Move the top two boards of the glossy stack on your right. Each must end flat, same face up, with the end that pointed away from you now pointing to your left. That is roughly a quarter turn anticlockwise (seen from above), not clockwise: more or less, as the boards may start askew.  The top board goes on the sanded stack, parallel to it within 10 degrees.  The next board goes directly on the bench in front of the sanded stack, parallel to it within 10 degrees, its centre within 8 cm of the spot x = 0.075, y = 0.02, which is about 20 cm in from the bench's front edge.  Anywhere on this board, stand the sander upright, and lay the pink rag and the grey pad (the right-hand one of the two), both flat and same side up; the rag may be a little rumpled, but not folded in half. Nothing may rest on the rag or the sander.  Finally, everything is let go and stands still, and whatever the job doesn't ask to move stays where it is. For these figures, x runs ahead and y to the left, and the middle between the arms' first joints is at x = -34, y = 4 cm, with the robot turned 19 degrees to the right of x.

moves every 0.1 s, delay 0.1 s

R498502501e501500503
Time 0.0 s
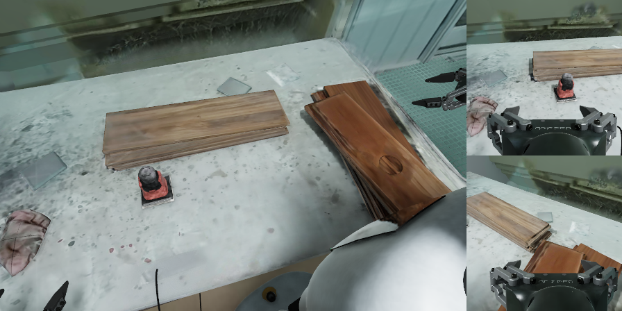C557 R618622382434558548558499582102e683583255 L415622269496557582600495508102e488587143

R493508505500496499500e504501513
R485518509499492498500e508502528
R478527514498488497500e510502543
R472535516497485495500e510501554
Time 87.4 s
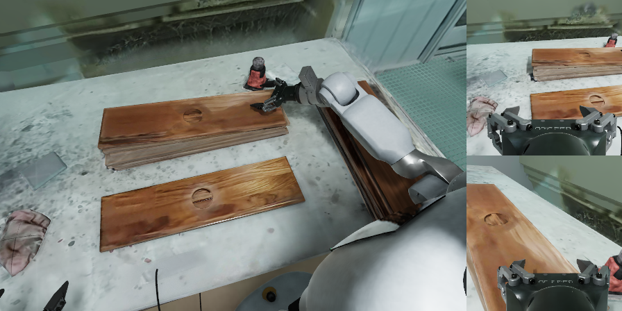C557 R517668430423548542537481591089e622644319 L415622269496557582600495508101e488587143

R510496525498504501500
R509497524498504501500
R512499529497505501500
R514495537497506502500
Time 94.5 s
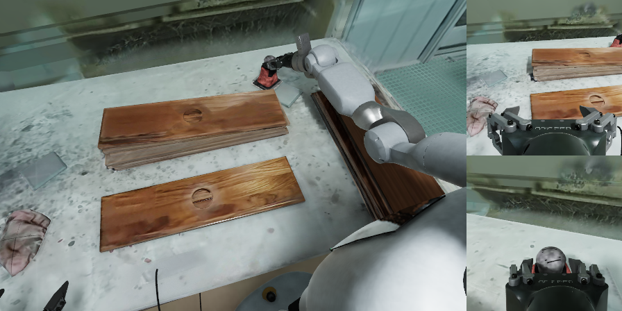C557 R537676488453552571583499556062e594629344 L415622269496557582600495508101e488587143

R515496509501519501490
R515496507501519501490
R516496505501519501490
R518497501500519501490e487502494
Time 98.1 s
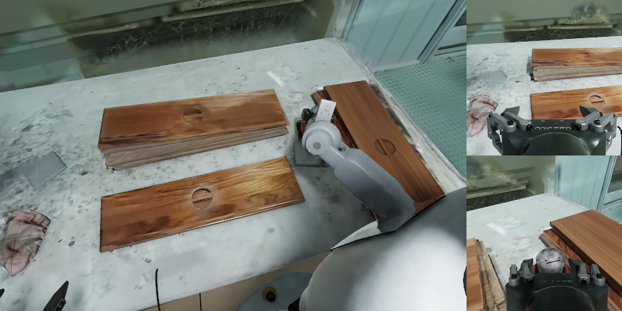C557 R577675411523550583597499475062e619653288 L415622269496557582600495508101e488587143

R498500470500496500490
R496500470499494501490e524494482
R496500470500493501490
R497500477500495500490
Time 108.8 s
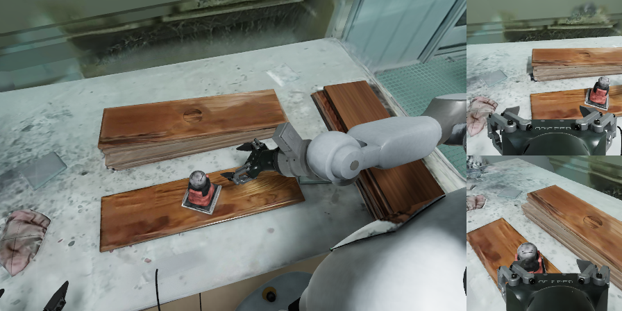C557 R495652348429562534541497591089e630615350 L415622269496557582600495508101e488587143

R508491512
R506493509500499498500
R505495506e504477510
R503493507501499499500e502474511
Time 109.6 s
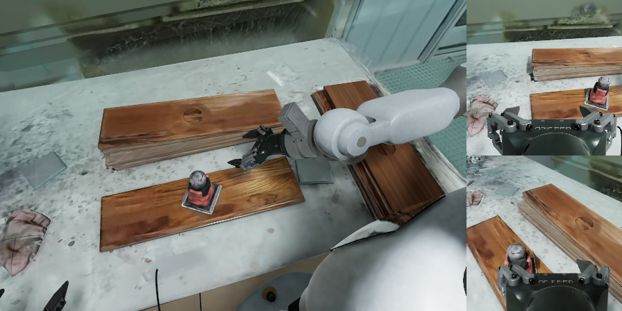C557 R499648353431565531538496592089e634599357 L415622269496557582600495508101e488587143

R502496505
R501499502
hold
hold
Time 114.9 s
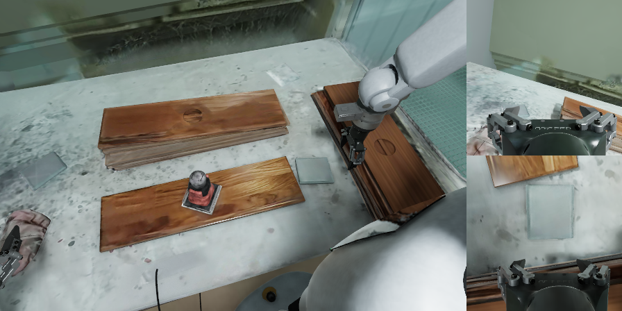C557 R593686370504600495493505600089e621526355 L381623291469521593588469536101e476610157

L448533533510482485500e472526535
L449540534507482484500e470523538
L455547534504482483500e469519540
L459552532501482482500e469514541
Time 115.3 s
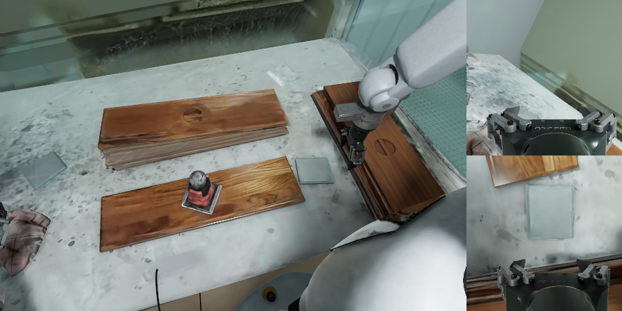C557 R593686370504600495493505600089e621526355 L360637304450518585567446551101e464621171

L466556530498482481500e468509542
L470557525495482482500e468504542
L475557518493483483500e469499541
L479555510490483483500e470495539
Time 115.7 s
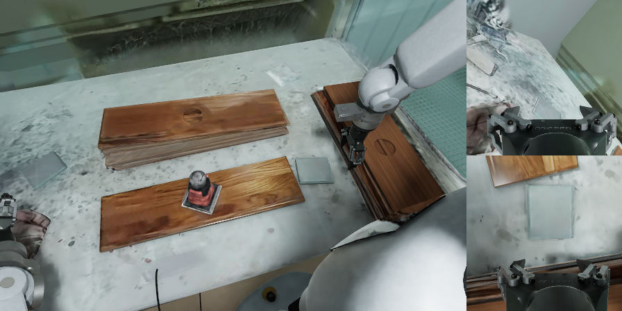C557 R593686370504600495493505600089e621526355 L347661314437536569535434567101e451624188

L483551501488483483500e471491538
L486544493487483485500e473487535
L488538482486483486500e475484531
L491531475485483487500e477482528
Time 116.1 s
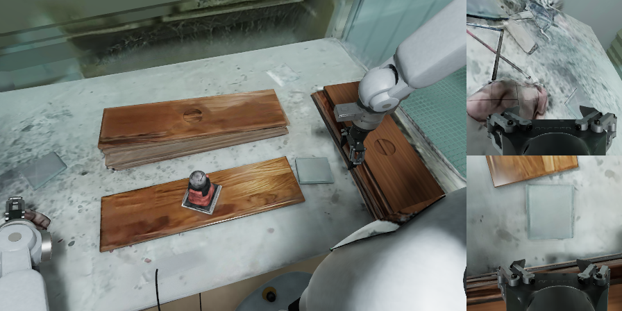C557 R593686370504600495493505600089e621526355 L342684311435564541497445583101e439619204

L492522469486483489500e479480525
L494515466486484490500e482480522
L495509463487484491500e484481519
L497503464489485492500e486481516
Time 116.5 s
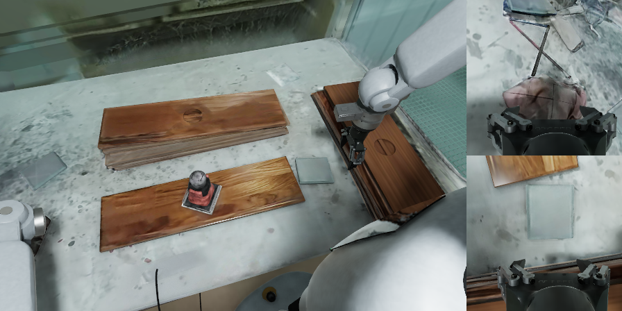C557 R593686370504600495493505600089e621526355 L342690299439578515473462588101e432613213

L499501466490487493500e489483512
L499498470491488494500e491485510
L500497475493490495500e493488508
L500496481496493497500e495491504
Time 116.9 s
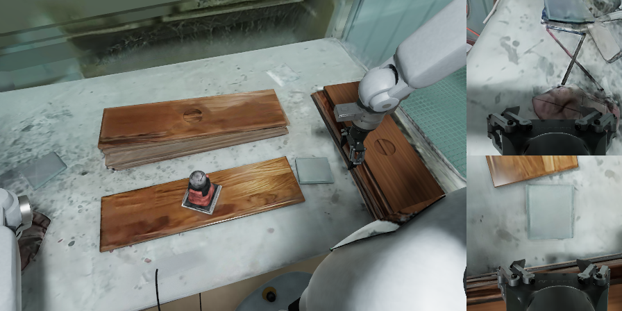C557 R593686370504600495493505600089e621526355 L343691286447585494454478586101e428606218

L500498488497496498500e497495501
L500499495e499498501
hold
hold
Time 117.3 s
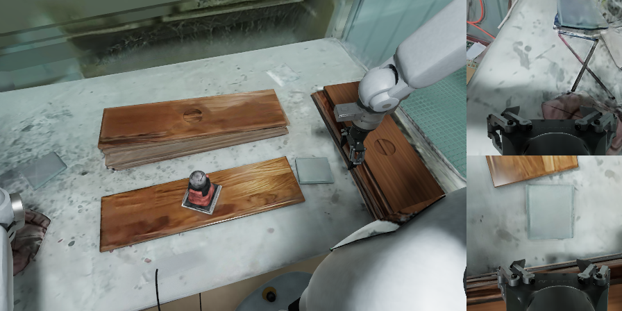C557 R593686370504600495493505600089e621526355 L343689281449585488449482584101e427604219

hold
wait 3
L498505501500499500460
L496509502500498500460
L493516503500497501460
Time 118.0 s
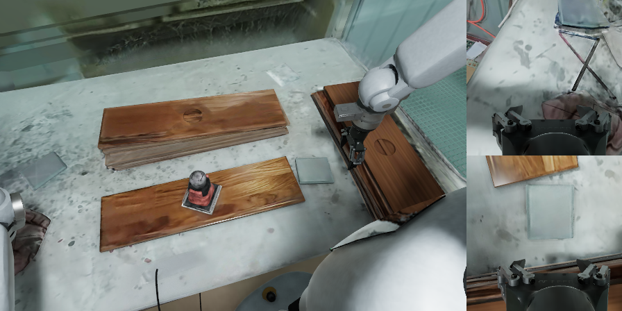C557 R593686370504600495493505600089e621526355 L343691282450586488448482584082e427605220

L490517503501497501469
L493514501500498500481
L494510499500498500491
L495510500
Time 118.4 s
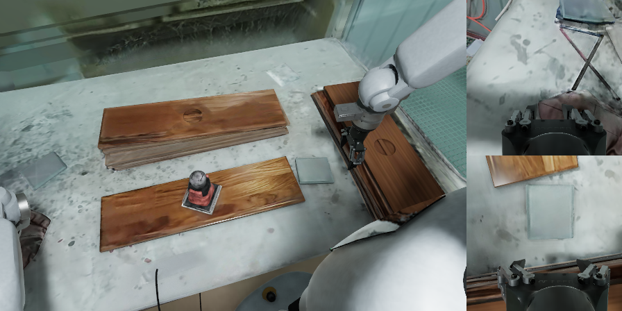C557 R593686370504600495493505600089e621526355 L341697283450586486446482582043e428608225

L497511500
L498509500
L499506500e498497504
L499505500e498496503
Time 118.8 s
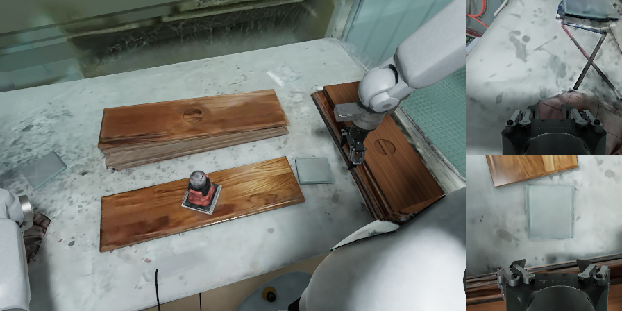C557 R593686370504600495493505600089e621526355 L340701283451586486445481582042e429609227

L497504498
L497502498
L499503500
L499504501
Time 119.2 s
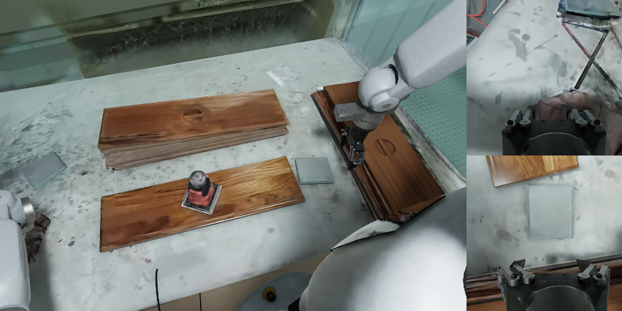C557 R593686370504600495493505600089e621526355 L340702283450586486445482582042e428608228

L499504500
L499502499
hold
hold
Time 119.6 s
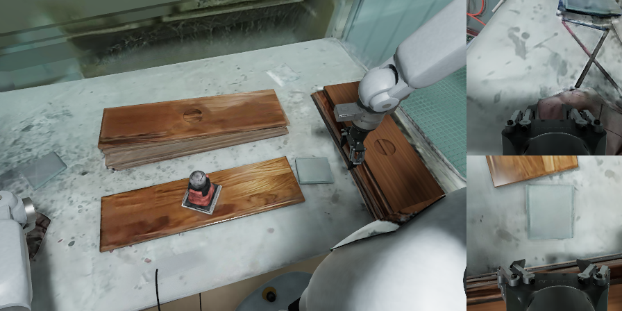C557 R593686370504600495493505600089e621526355 L340703283450586486445481582042e429608229

hold
L499500500500499501460
L500500500500499500460
L501501501500500500469
L500500500500500500489
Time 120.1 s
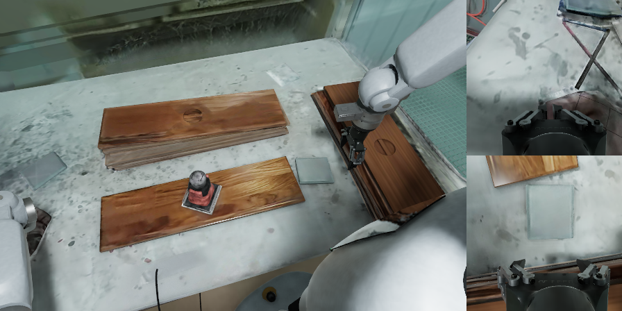C557 R593686370504600495493505600089e621526355 L340703283450585486445481581010e429609229

L500500500500500500491
L500500500500500500491
L500500500500500500491
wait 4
L500497500
L500494500
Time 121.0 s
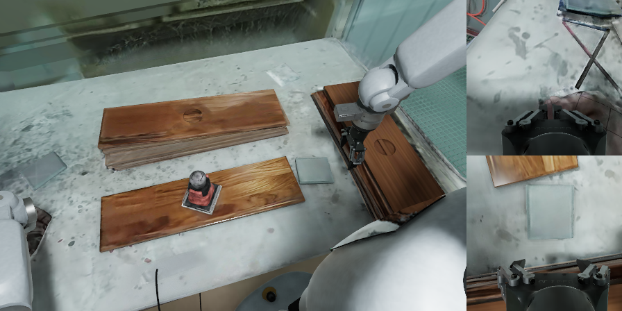C557 R593686370504600495493505600089e621526355 L340703283450585486445481581009e428608229

L498478505498504501491
L497464510495507502491
L495451518494512504491
L496448521493514504491
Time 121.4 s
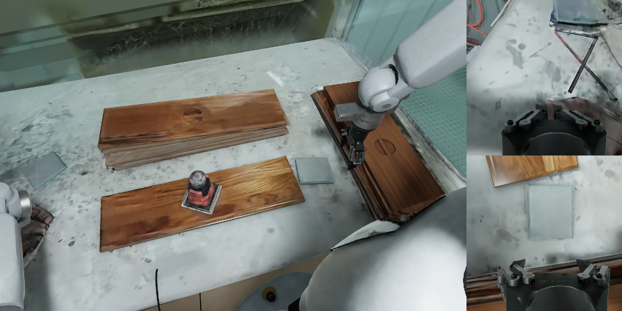C557 R593686370504600495493505600089e621526355 L338693285448584485451485586009e427605228

L495446521492515504491
L495446522492515505491
L495446521494515505491
L495446521495516505491e492476495
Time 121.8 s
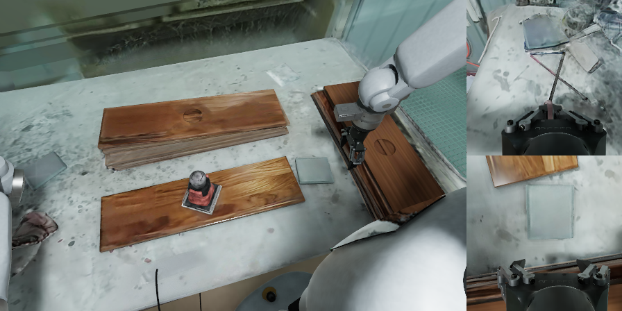C557 R593686370504600495493505600089e621526355 L336672292440579488471493595009e424598228

L494445520497517506491e492474489
L495446520498518506491
L497457517499514504491
L498467514500511503491
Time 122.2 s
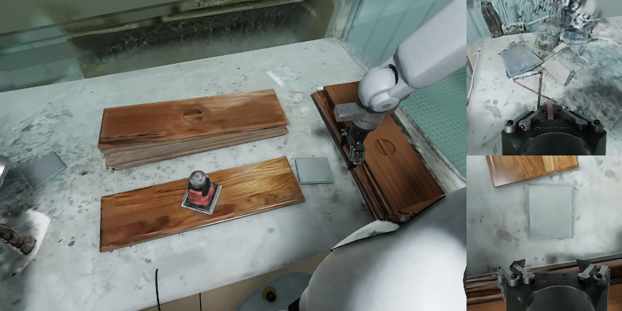C557 R593686370504600495493505600089e621526355 L332651300433574499494496600009e421590224

L499483508501506502491
L499493502
L500499502
hold
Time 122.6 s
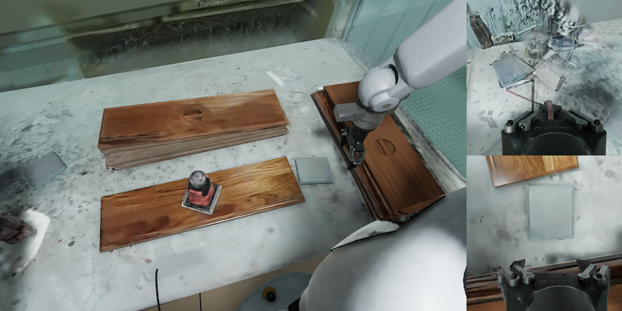C557 R593686370504600495493505600089e621526355 L332645303431573504501496600009e421588222

hold
hold
hold
hold
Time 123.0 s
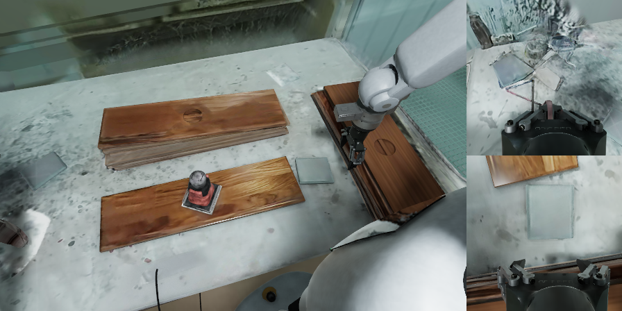C557 R593686370504600495493505600089e621526355 L332645303431572504501496600009e421588222

hold
hold
hold
hold
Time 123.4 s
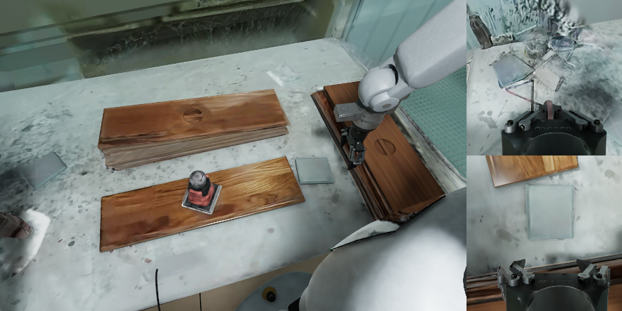C557 R593686370504600495493505600089e621526355 L332645303431572504501495600009e421588222

hold
hold
hold
hold
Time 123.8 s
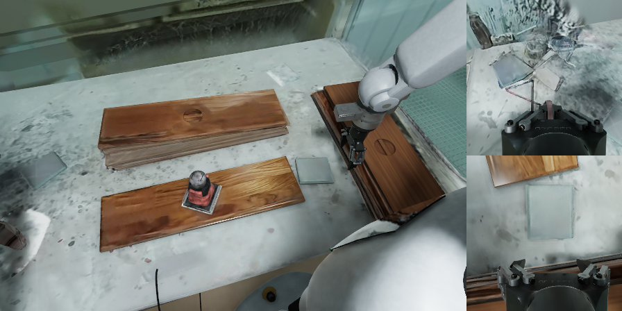C557 R593686370504600495493505600089e621526355 L332645303431572504501495600009e421588222

hold
hold
hold
hold
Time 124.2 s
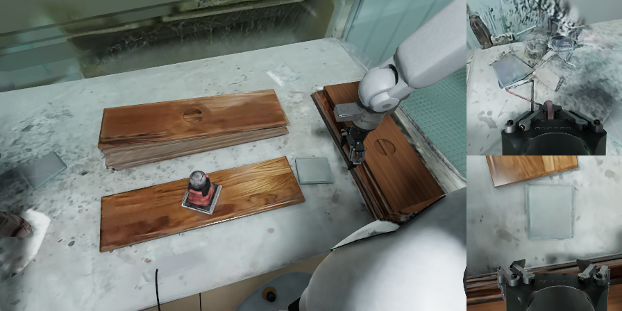C557 R593686370504600495493505600089e621526355 L332645303431572504501495600009e421588222

hold
hold
hold
hold
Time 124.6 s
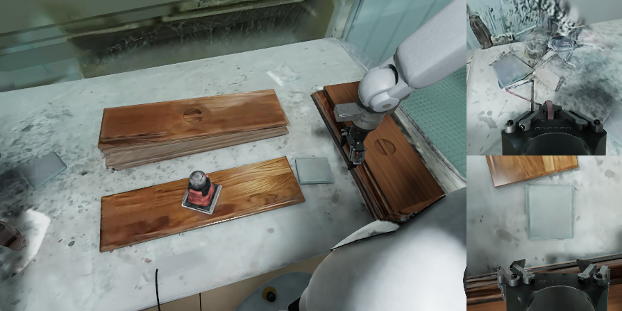C557 R593686370504600495493505600089e621526355 L332645303431572504501495600009e421588222

hold
hold
hold
hold
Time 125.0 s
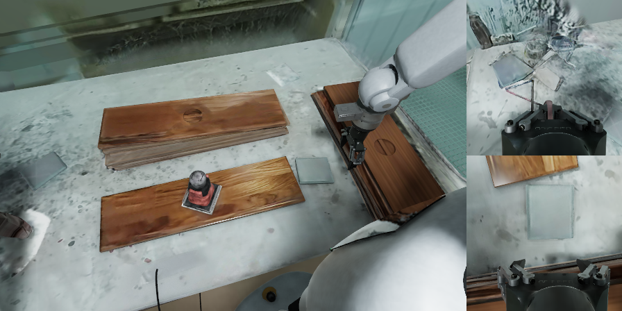C557 R593686370504600495493505600089e621526355 L332645303431572504501495600009e421588222

hold
hold
hold
hold
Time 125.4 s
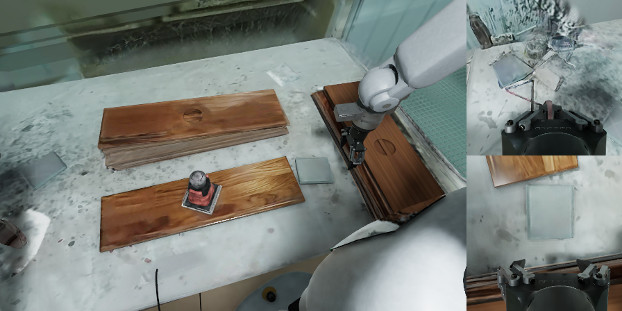C557 R593686370504600495493505600089e621526355 L332645303431572504501495600009e421588222

hold
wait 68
L504498505500501500492e500499502
L515494520500505501492e499497504
L534488540501510503492e498494506
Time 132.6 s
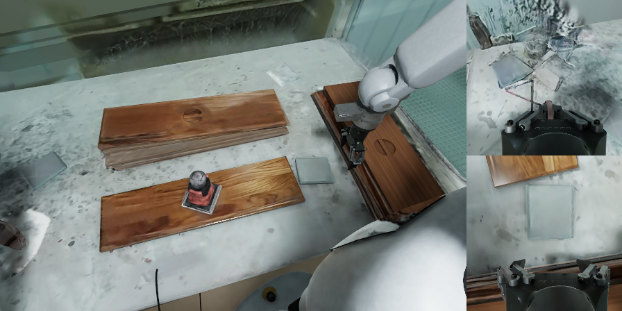C557 R593686370504600495493505600089e621526355 L333644304431572505502495600009e421587222

L555485558502515504492e498491508
L574484567503520504492e497488509
L591485567502523503492e497486510
L606489560501525503492e497483511
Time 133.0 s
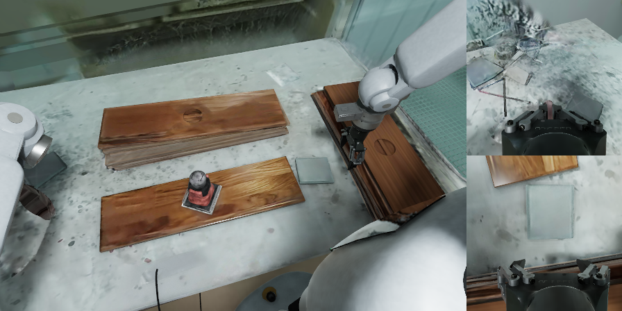C557 R593686370504600495493505600089e621526355 L355639327430568522524493597009e420584225

L618494549501526502492e497482511
L624501531500526501492e498481509
L623505512498525500492e498480508
L618510495497524499492e499479508
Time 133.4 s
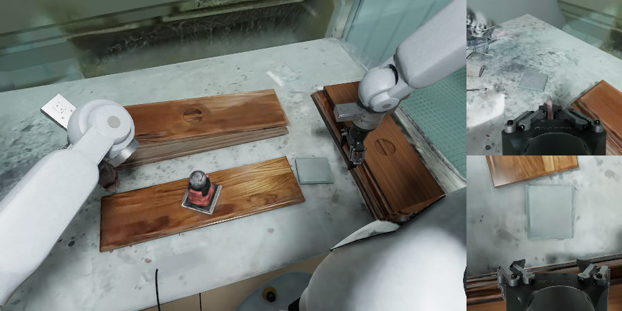C557 R593686370504600495493505600089e621526355 L400637345440566545555493583009e419577229

L606512482496522498492e499480506
L591513473495519498492e500483505
L573511471496515498492e500486504
L554509473497511498492e500489503
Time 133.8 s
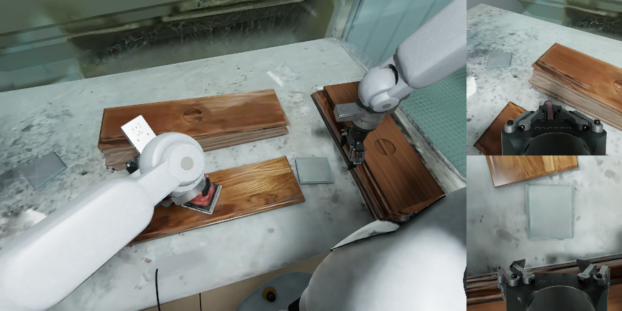C557 R593686370504600495493505600089e621526355 L439642339456570556576495565009e419569232

L531505481498507499492e500493501
L513502492499503500492e500497501
L503500498
hold
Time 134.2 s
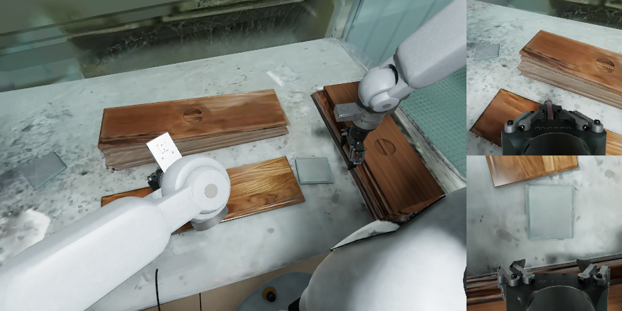C557 R593686370504600495493505600089e621526355 L450644333462572558581495559009e419567232

hold
hold
hold
L496509499
L492517498
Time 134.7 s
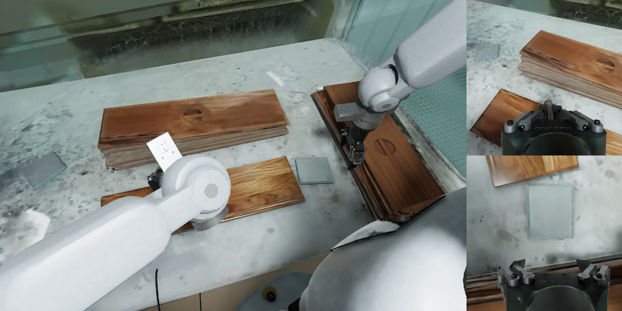C557 R593686370504600495493505600089e621526355 L450644333462572558581495559009e419567231

L483525494
L477527493499499499492
L479523492e500499485
L476516492498500500492e501496480
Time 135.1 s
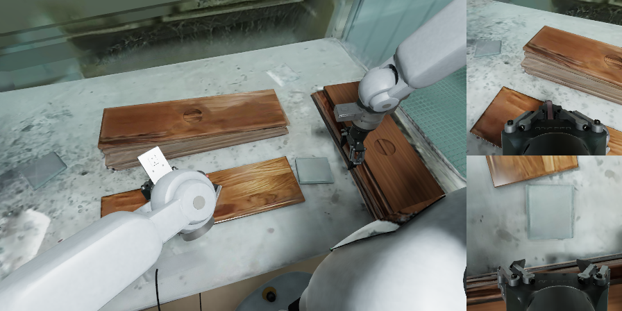C557 R593686370504600495493505600089e621526355 L443654331462573557580495559009e419569224

L469512491
L469511491498499499492
L471514492
L470516493
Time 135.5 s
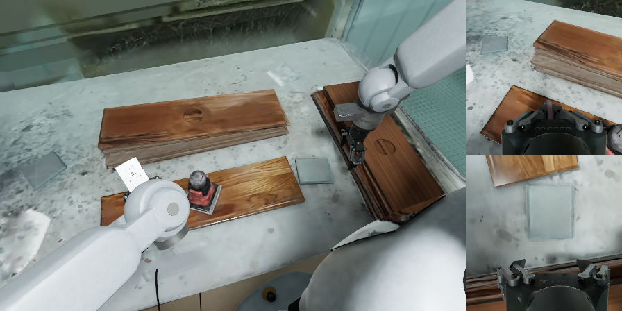C557 R593686370504600495493505600089e621526355 L433658329463574557581496559009e419568217

L472516491498499499492
L474519491
L473521492498500499492
L474522490
